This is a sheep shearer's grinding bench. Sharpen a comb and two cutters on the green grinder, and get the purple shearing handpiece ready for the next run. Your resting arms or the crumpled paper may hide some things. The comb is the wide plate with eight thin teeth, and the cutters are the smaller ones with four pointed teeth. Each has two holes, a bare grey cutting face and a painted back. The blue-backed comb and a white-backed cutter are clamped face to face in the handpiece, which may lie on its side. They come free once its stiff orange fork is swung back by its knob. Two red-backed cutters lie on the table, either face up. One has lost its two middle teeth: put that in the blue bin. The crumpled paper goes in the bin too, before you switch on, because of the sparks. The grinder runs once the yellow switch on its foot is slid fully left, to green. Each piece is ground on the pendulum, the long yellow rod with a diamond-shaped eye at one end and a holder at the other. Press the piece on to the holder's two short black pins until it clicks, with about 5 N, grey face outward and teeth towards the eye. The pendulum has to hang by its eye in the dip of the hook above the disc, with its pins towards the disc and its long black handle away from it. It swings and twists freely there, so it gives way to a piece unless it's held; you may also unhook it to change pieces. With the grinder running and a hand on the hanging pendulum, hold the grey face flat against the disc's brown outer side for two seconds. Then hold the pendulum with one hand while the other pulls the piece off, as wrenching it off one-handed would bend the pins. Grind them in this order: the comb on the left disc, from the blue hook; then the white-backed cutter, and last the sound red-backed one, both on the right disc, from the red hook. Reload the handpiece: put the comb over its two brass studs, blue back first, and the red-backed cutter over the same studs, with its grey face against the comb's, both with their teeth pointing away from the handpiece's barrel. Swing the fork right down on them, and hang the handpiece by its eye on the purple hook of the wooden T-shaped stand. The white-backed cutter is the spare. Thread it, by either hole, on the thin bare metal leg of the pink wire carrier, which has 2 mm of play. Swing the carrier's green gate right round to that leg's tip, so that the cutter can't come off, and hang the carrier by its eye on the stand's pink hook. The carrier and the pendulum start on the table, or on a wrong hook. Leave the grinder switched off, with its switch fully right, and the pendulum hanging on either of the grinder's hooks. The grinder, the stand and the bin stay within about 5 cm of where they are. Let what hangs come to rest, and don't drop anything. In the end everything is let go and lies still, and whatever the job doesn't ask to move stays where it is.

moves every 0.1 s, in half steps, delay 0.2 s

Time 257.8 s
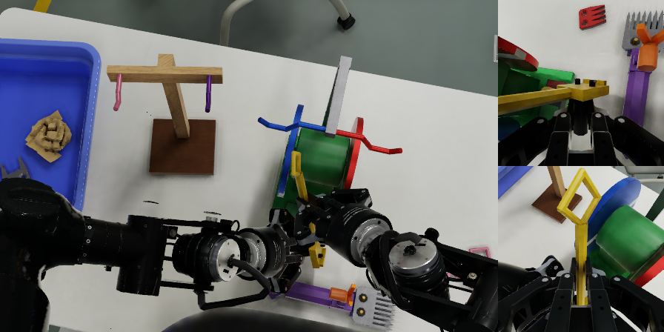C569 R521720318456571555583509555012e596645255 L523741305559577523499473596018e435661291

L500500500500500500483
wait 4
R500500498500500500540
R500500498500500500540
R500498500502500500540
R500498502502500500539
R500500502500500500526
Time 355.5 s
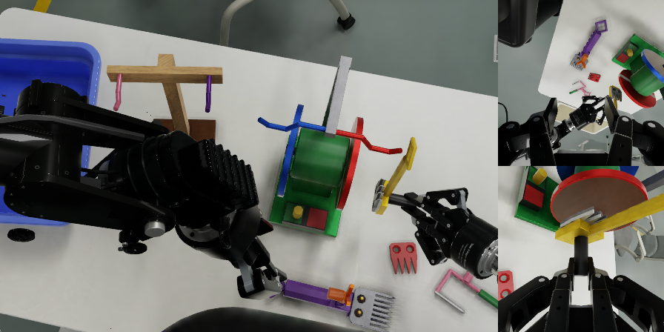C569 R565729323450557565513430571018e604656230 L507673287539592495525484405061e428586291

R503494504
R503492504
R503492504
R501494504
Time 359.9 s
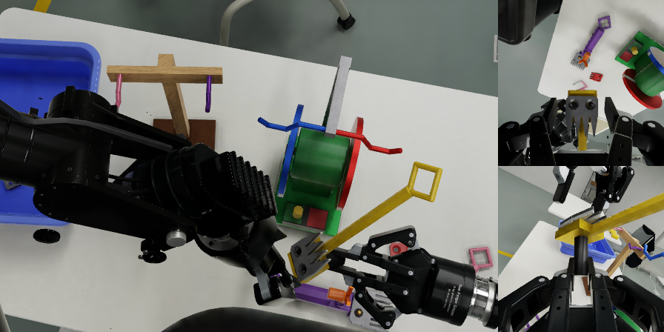C569 R525689291405513529521456587018e611649223 L511676286539592495525484405061e434587293

hold
hold
hold
hold
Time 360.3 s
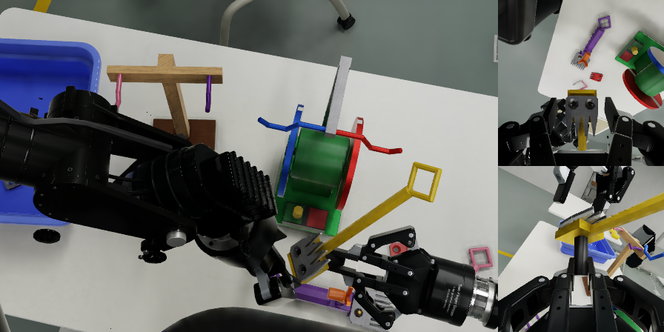C569 R525689291405513529521456587018e611649223 L511676286539592495525484405061e434587293

hold
hold
hold
hold
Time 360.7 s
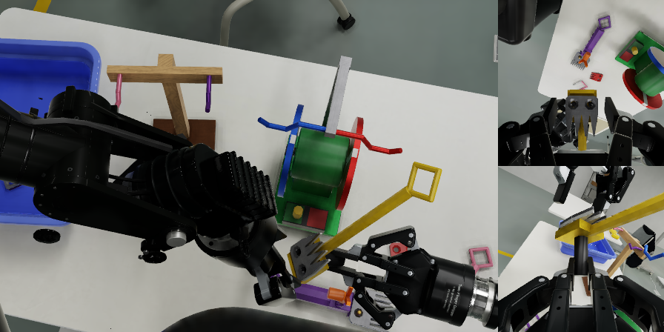C569 R525689291405513529521456587018e611649223 L511676286539592495525484405061e434587293

hold
hold
hold
hold
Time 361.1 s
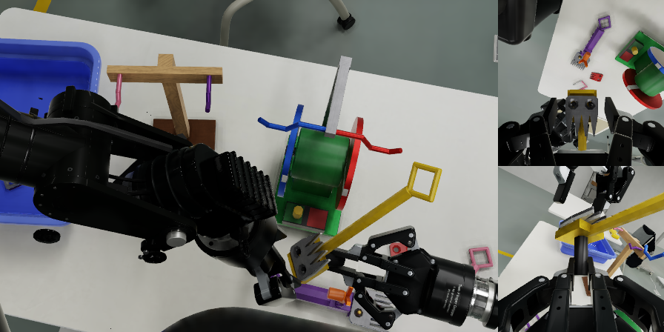C569 R525689291405513529521456587018e611649223 L511676286539592495525484405061e434587293

hold
hold
hold
hold
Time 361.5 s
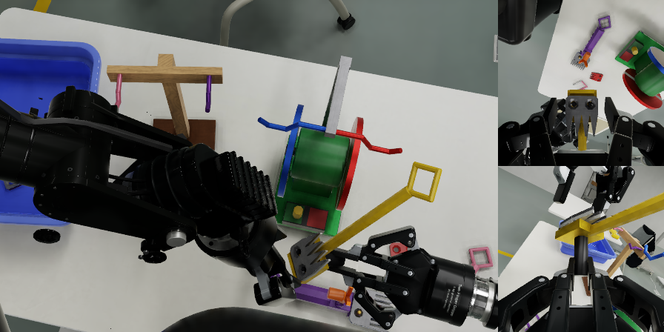C569 R525689291405513529521456587018e611649223 L511676286539592495525484405061e434587293

L511506502
L519510504
L521512502
L518510500
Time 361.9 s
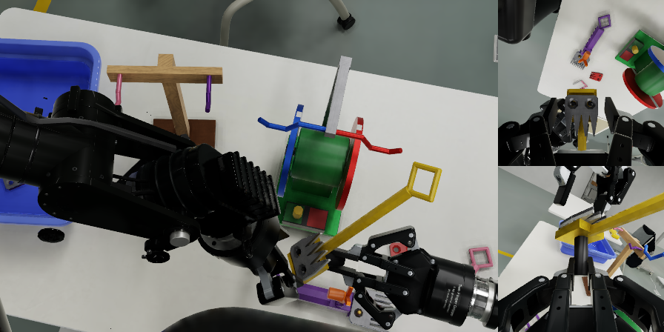C569 R525689291405513529521456587018e611649223 L512676286539592495525484404061e435587294

L513508502
L509506502
L504502501
hold
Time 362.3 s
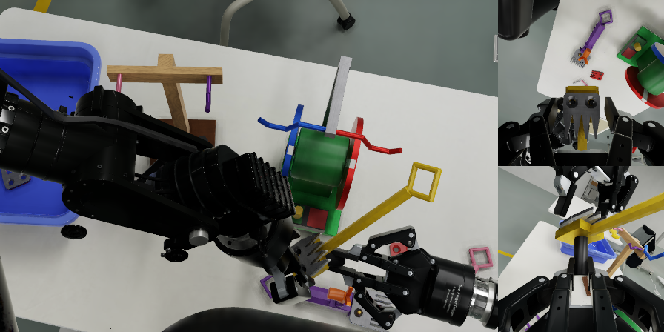C569 R525689291405513529521456587018e611649223 L516678286539592495525484405061e439588295

hold
hold
L500500500502500502460
L500500500502502502460
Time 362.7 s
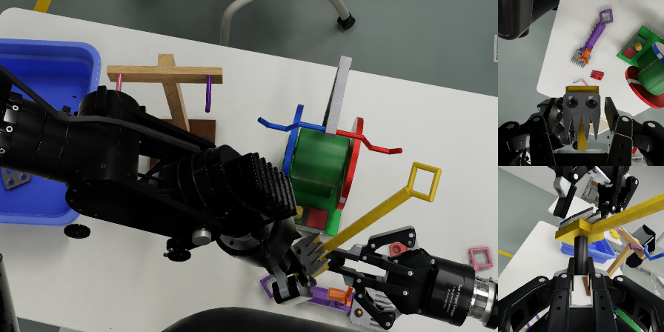C569 R525689291405513529521456587018e611649223 L516678286539592495525484405061e439589295

L500500498500502500460
L500500500500500500460
L500500500500500500460
L500500500500500500460
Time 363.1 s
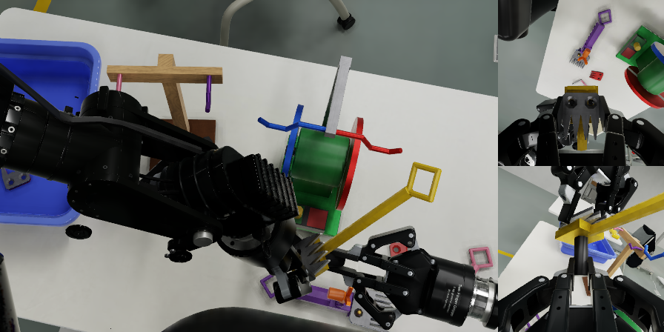C569 R525689291405513529521456587018e611649223 L516678286538592495525485404046e440588295

hold
hold
hold
hold
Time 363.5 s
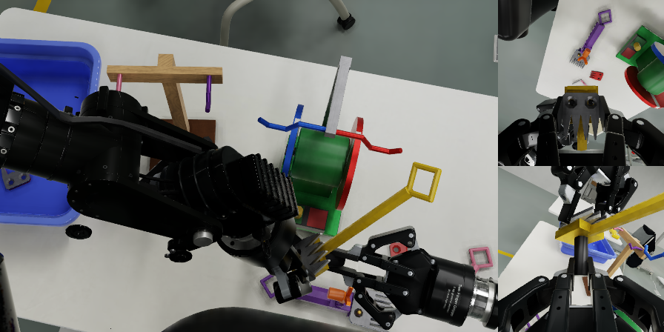C569 R525689291405513529521456587018e611649223 L516678286538592495525485404046e440588295

hold
L494494499
L487490498
L479486498
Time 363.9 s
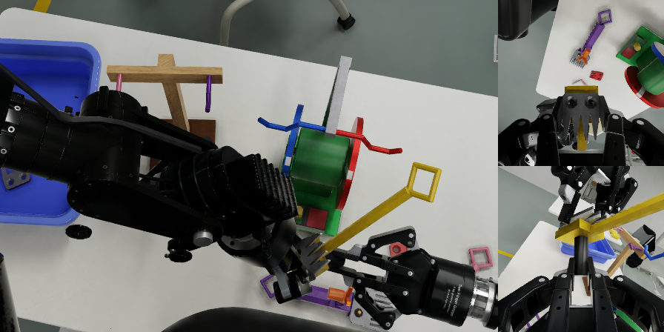C569 R525689290405513529521456587018e611649223 L516678286538592495525485404046e439588295

L475482499
L476482501
L480482502
L488490502
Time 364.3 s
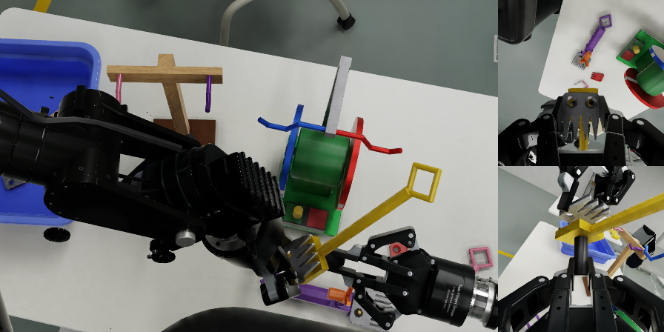C569 R525689290405513529521456587018e611649223 L512676285538592494524484404046e435587294

L497496505
hold
hold
hold
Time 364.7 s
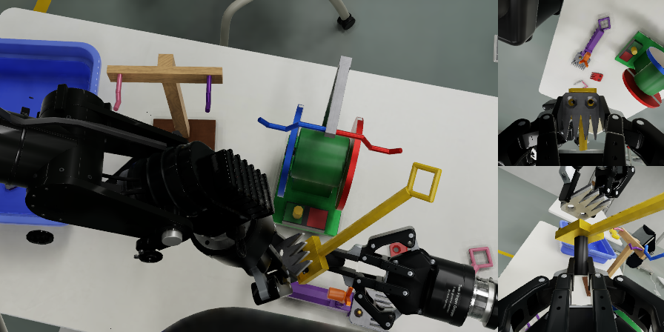C569 R525689290405513529521456587018e611649223 L510674285539592495525484404046e432586292

hold
hold
hold
hold
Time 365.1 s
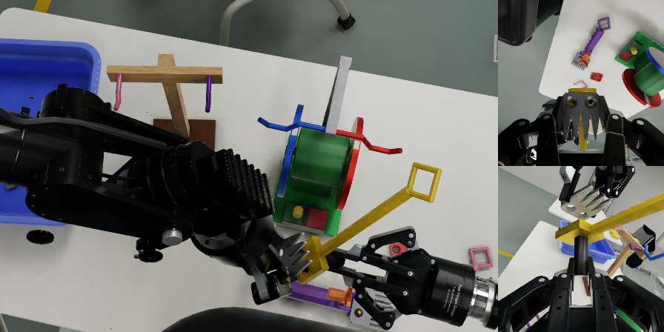C569 R525689290405513529521456587018e611649223 L510674285538592495525484404046e432586292

hold
hold
hold
hold
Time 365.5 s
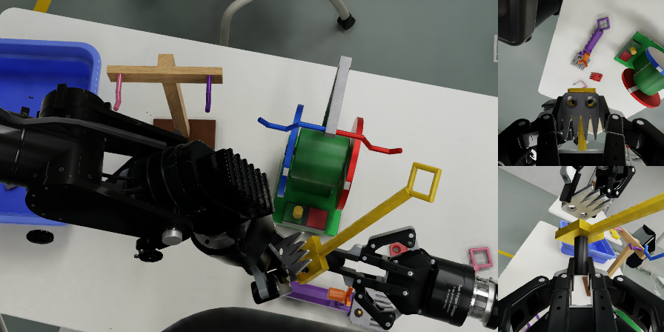C569 R525689290405513529521456587018e611649223 L510674286538592495525484404046e432586292

hold
hold
hold
hold
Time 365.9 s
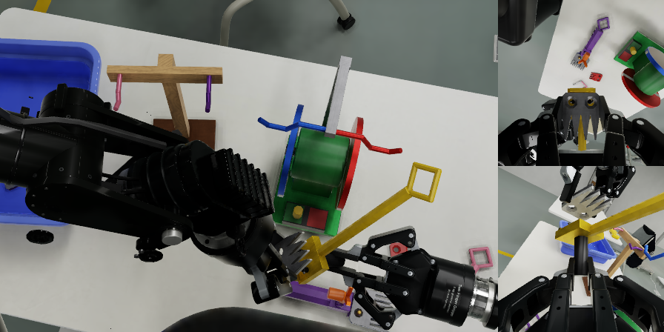C569 R525689290405513529521456587018e611649223 L510674286538592495525485404046e432586292

hold
hold
hold
hold
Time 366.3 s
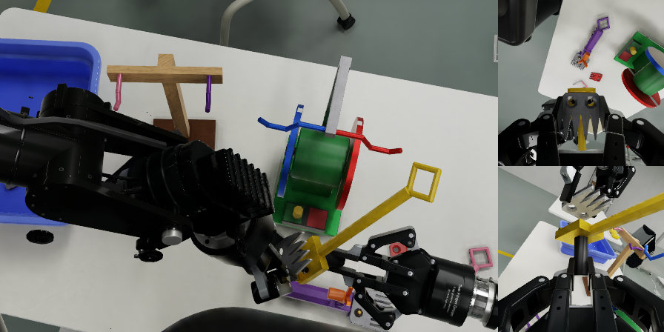C569 R525689290405513529521456587018e611649223 L510674286538592495525485404046e432586292

hold
hold
hold
hold
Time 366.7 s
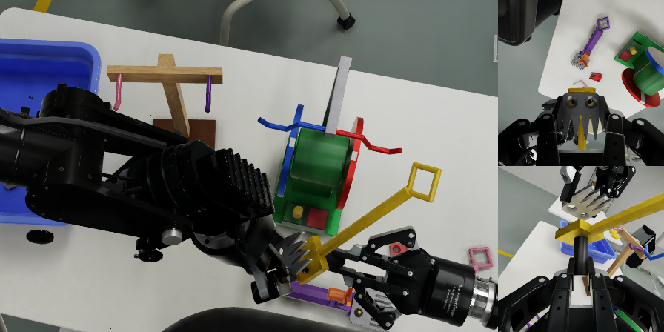C569 R525689291405513529521456587018e611649223 L510674286538592495525485404046e432586292

hold
hold
hold
hold
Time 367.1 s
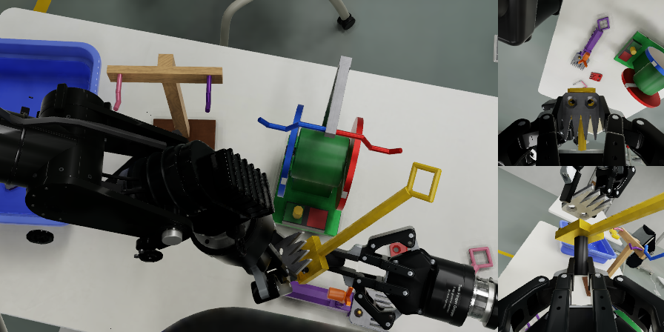C569 R525689291405513529521456587018e611649223 L510674286538592495525485404046e432586292

hold
hold
hold
hold
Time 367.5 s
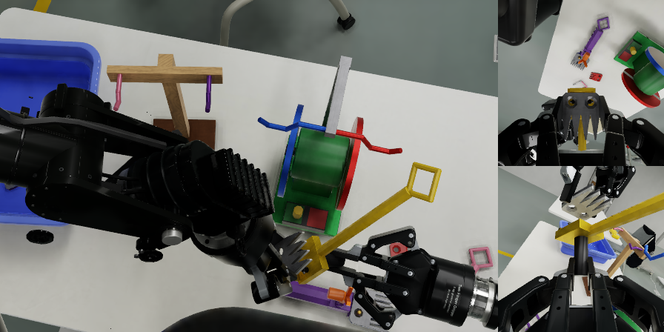C569 R525689291405513529521456587018e611649223 L510674286538592495525485404046e432586292

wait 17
R504506501507498493490 L492508500494492501490
R507512503515494485490 L486514501488482502490
R512518510527490474490 L480532502478468502490
R517524513538488466490 L478546502472458504490
R522526516545486460490 L478560502467450507490
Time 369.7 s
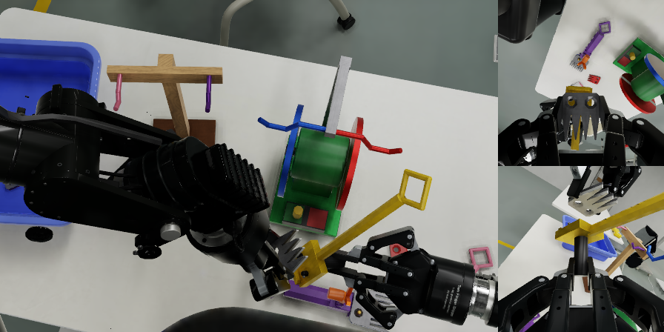C569 R526692291405519527514448584018e611649224 L509676286538592494533480408046e431587293

R522528516547482458490 L484566501465446507490
R524528518547480458490 L485570499463444508490
R526528519547480458490 L485570497463444508490
R526528519547480460490 L485572495465444509490
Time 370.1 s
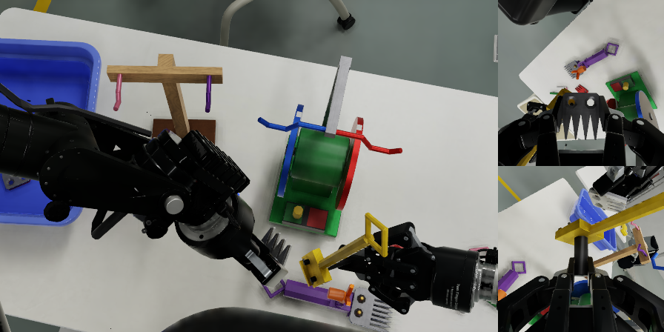C569 R531698294411539525485424563018e611648225 L505687288539591487564463433046e431594296

R528528519549478461490 L484572493465444509490
R532532518547478462490 L484570491463444509490e494562520
R532532516545476462490e505490505 L484570493464444511490
R534532518548474464490e507486507 L488568490465444511490
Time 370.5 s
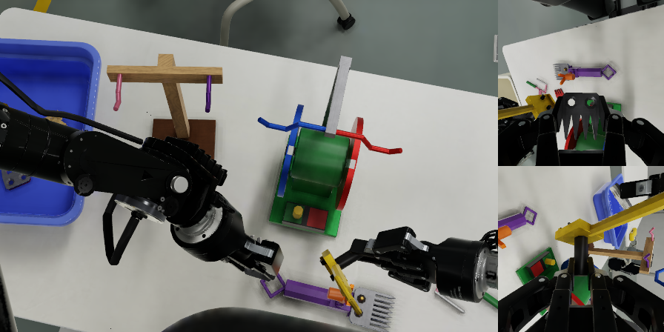C569 R538705298422556529452417529018e611648225 L503700289541589481586455475046e431604301

R541530520550474463490 L488568490465444511490
R545532520547474462490 L485568487466442513490
R546532517545472462490 L485568489466442513490
R549530521546472464490 L485566485466442513490
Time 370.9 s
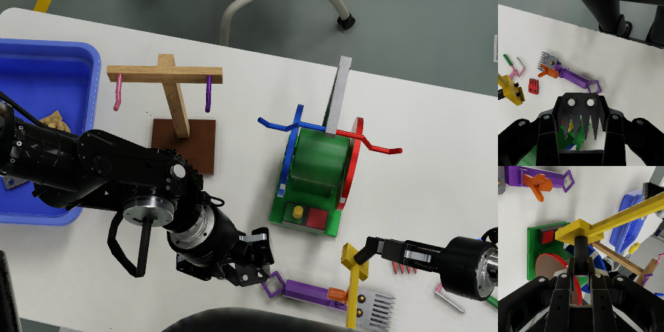C569 R545711302433564537428431489018e612646226 L500713289543587478589461522046e430615303

R553530520546470464490 L487566488466442513490
R555530518546470464490 L489566484466444513490
R555532520546468464490 L487568486466442513490
R553540518542470467490 L489576484468446513490
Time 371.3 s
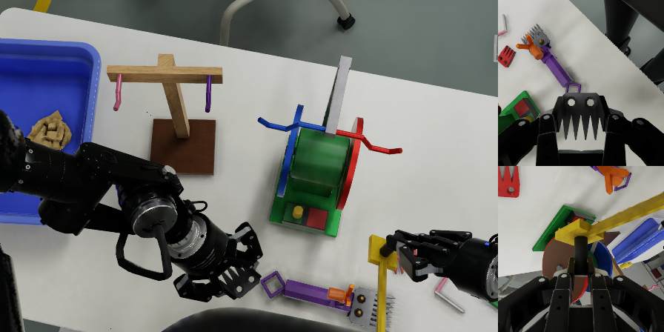C569 R554718305441567546420462453018e613645226 L497726288545586476573479565046e428627302

R548548517539472470490 L489586486472452512490
R528560509523482481490 L493584485481470508490
R513570504511490492490e476528531 L497580486489484504490
R498556500504496497490e478520533 L501558485494494501490
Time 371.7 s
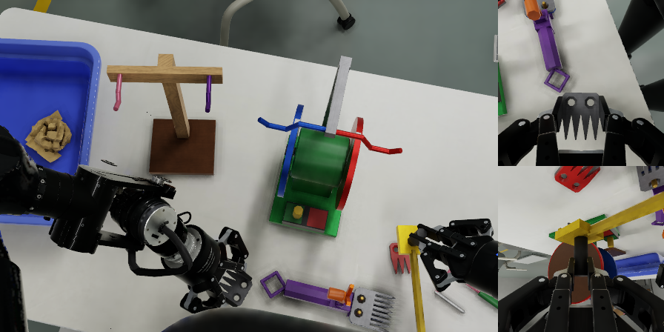C569 R564726309446565554428498431018e612646228 L495741287547585476546499589046e428640300

R497536507 L501540485
R496512509 L502520489
R496504503 L500508492
L501502494
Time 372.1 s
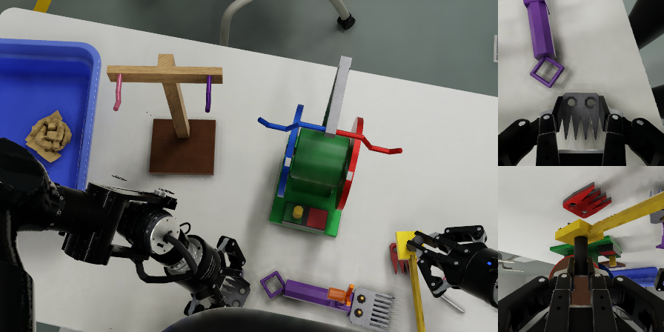C569 R565736308447565554430502429018e608650232 L495751287548585476541503591046e431648298

L499502494
L499502494
L499502494
L501502494
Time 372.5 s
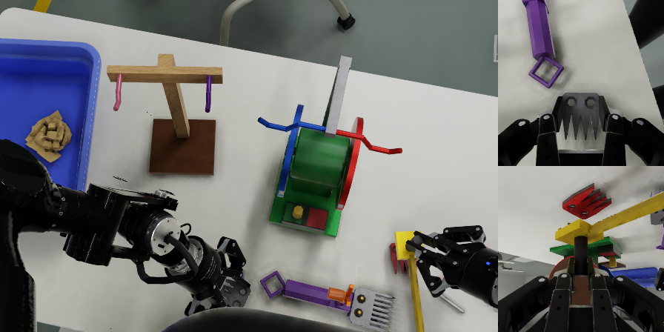C569 R565737309447565554430502429018e608650232 L495752286548585476541503591046e431648298

L501500496
hold
hold
hold
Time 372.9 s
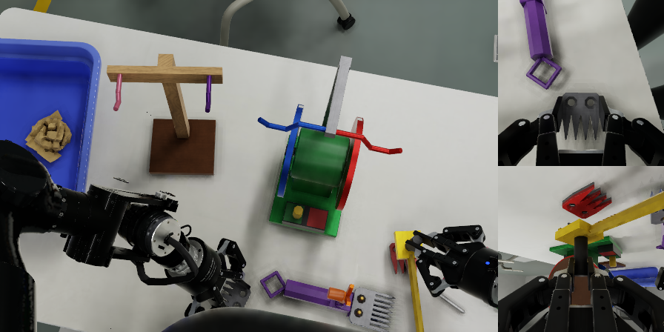C569 R565736309447565554430502429018e608650232 L495752286547585475542503591046e431648298

hold
hold
L500510500
L502518500
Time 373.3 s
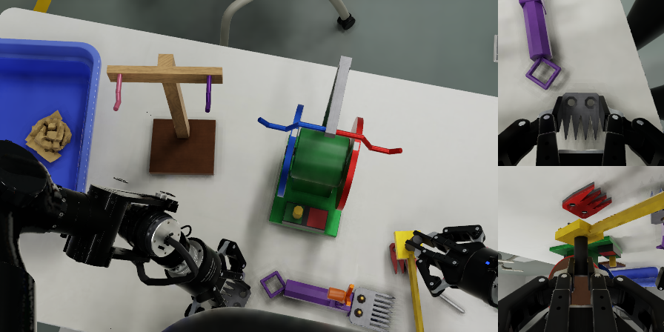C569 R565736309447565554430502429018e608650232 L495752286547584475542503591046e431649298

L504520499
L504518497
L502512498
L502508498502500500490
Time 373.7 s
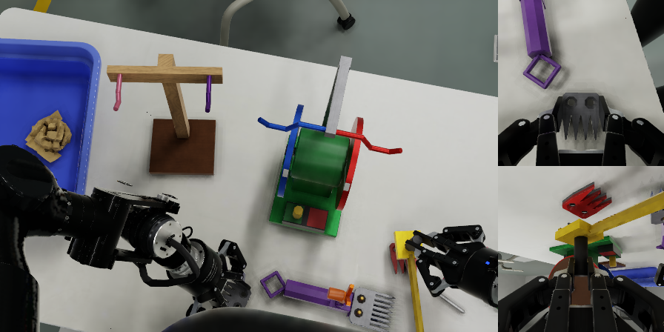C569 R565736309447565554430502429018e608650232 L495755286547585476541503591046e432650297

L502504500
hold
hold
hold
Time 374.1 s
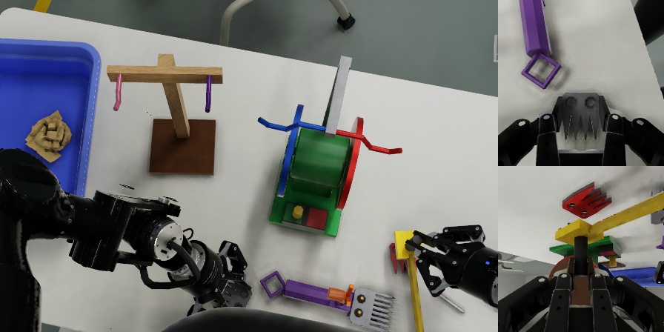C569 R565736309447565554430502429018e608650232 L495756286548585477541502591046e433652297

hold
hold
hold
hold
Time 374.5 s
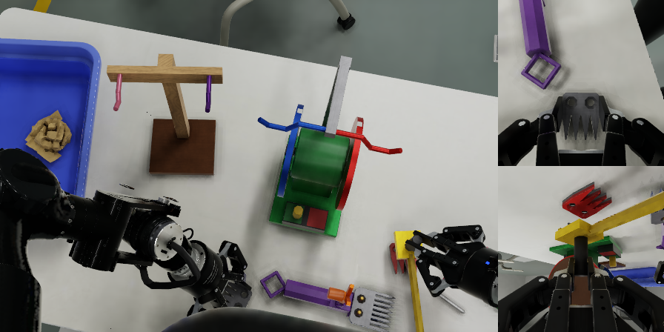C569 R565736309447565554430502429018e608650232 L495756286548585477541502591046e433652297

hold
hold
hold
hold
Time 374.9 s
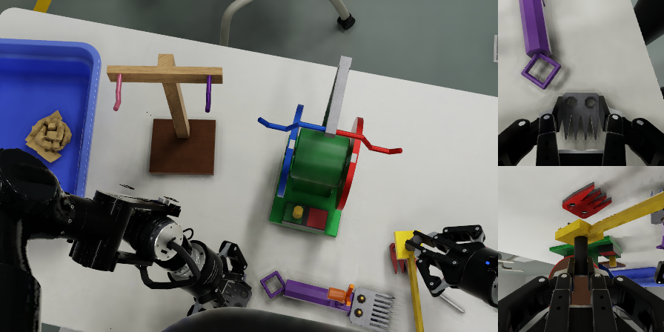C569 R565736309447565554430502429018e608650232 L495756286548585477541502591046e433652297

hold
hold
hold
hold
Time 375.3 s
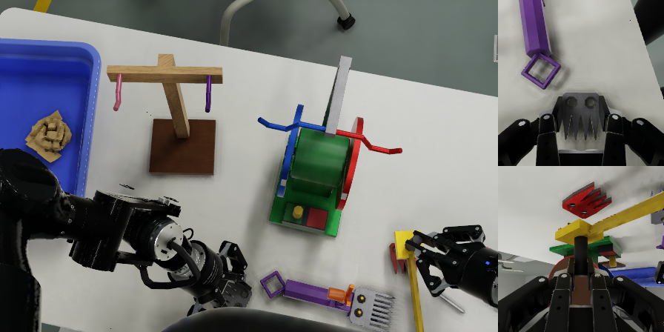C569 R565736309447565554430502429018e608650232 L495756286548585477541502591046e433652297

hold
hold
hold
hold
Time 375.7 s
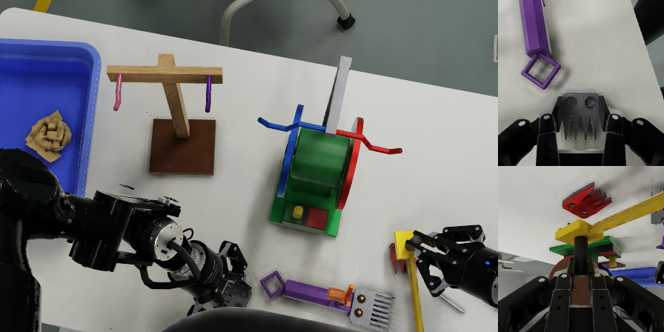C569 R565736309447565554430502429018e608650232 L495756286548585477541502591046e433652297

hold
hold
hold
hold
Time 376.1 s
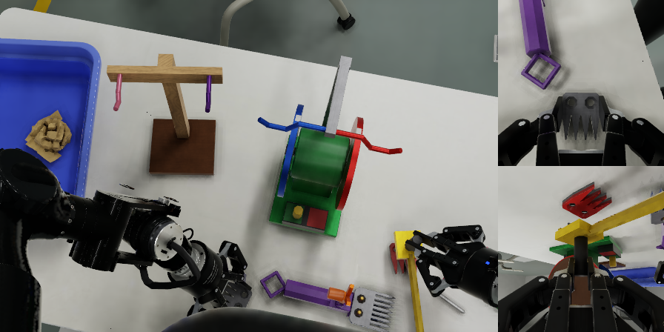C569 R565736309447565554430502429018e608650232 L495756286548585477541502591046e433652297

hold
hold
hold
hold
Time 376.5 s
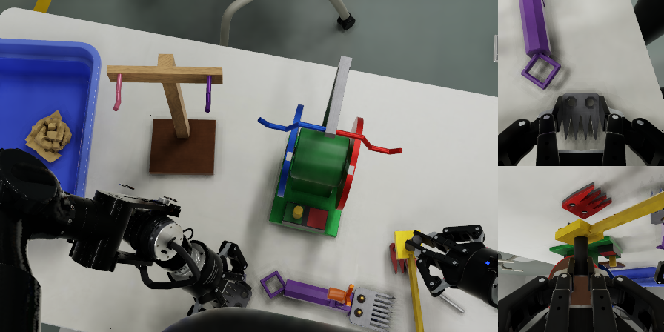C569 R565736309447565554430502429018e608650232 L495756286548585477541502591046e433652297

hold
hold
hold
hold
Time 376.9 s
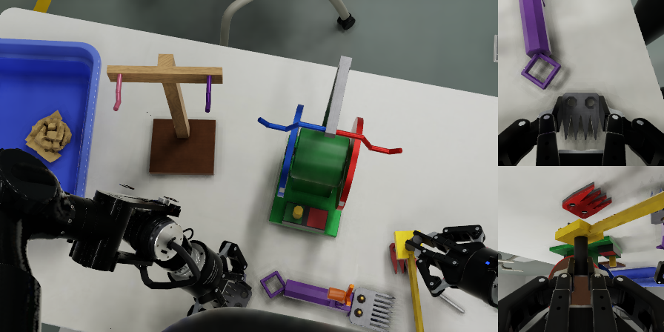C569 R565736309447565554430502429018e608650232 L495756286548585477541502591046e433652297

hold
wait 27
L499502496500500500516
L500502498500500500516
L500502498498500500514
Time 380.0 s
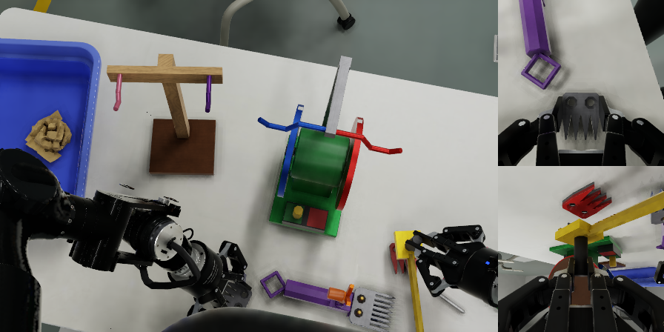C569 R565736309447565554430502429018e608650232 L495756286548585477541502591046e433652297

hold
hold
hold
hold
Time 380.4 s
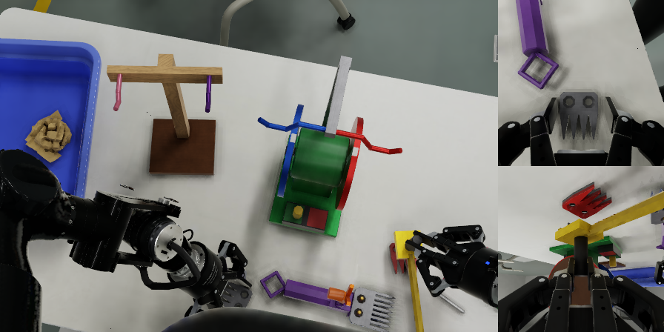C569 R565736309447565554430502429018e608650233 L495757285547585476542503591060e433652296

R500516500
R500530500498500498490
R497530496
R495522497
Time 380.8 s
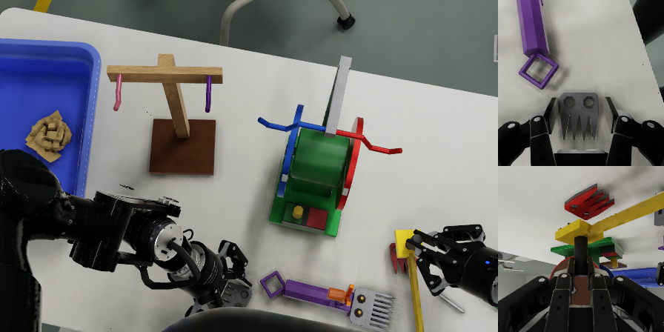C569 R565738309447565554430502429018e607651233 L495756286547585476541503591060e433652296

R497516496e493500516
R499514496e497496515
R503506504
hold
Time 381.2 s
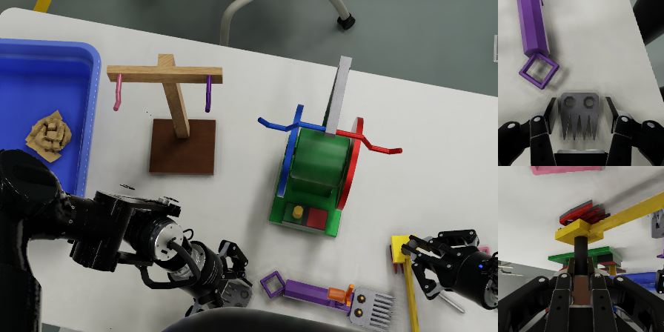C569 R565743308447566553430501429018e605653235 L495756286548585476541503591060e433652296

R498504498
R498504498
R498506498
R500506498
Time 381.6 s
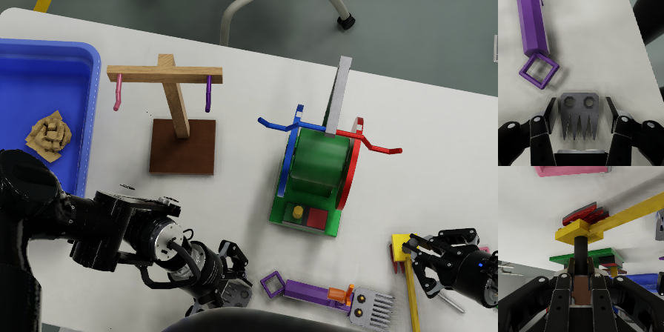C569 R565743309447566553430502429018e604653237 L495756286548585476541503591060e433652296

R499508496
R499510496
R501512496
R501512494e496498509
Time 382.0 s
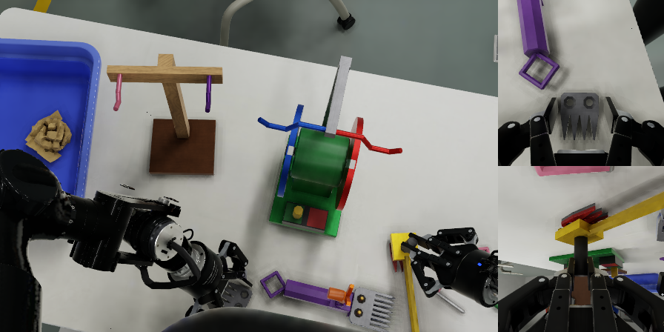C569 R565744310447566554430502428018e603654237 L495756286548585476541503591060e433652296

R499510494e498498509
R499510496
R501510496
R501510494
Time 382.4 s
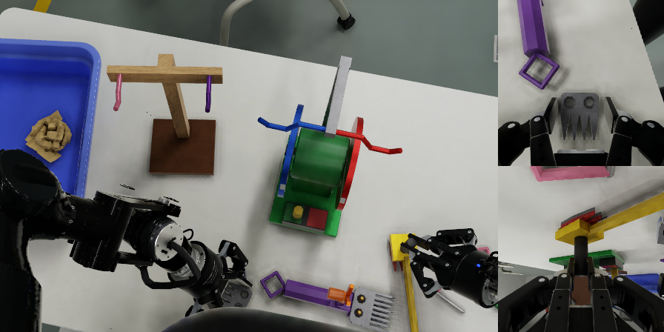C569 R565745310447565554430502429018e602654238 L495756286548585476541503591060e433652296

R502510491
R502510491
R502510491
R502510491
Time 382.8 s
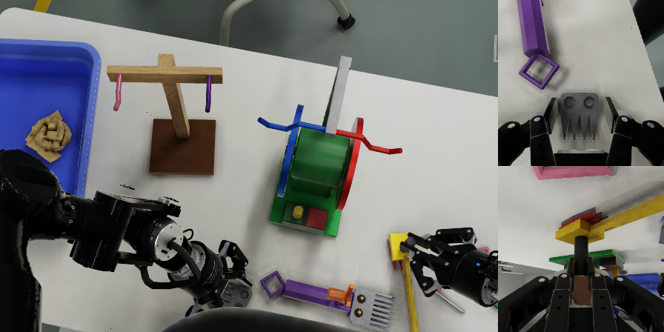C569 R565745310446565554430502429018e602654239 L495756286548585476541503591060e433652296

R502510491
R502510491
R502510491
R502510491
